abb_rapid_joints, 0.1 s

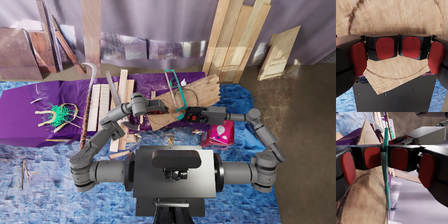R joints 119 -52 46 81 132 -57 9, 373 -72 152, 10 98 -14, 24 12 96, 1. L joints -129 -97 148 -103 -34 111 -77, 413 96 33, 10 -22 -97, -2 -97 22, 0. Camera 31 31 1295, 29 0 -96, 1 -100 1
T_ROB_R: MoveAbsJ [119.1,-51.8,46.3,80.9,131.9,-57.1,9.3], vmax, fine, tool0;
T_ROB_R: g_MoveTo 1.4;
T_ROB_L: MoveAbsJ [-129.1,-96.5,148.2,-102.7,-33.8,110.7,-76.7], vmax, fine, tool0;
T_ROB_L: g_MoveTo 0.0;

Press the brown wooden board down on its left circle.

T_ROB_R: MoveAbsJ [124.4,-53.5,44.2,77.7,130.8,-58.2,13.0], vmax, fine, tool0;
T_ROB_R: g_MoveTo 0.0;
T_ROB_L: MoveAbsJ [-128.5,-97.3,147.5,-102.6,-32.8,111.5,-76.0], vmax, fine, tool0;
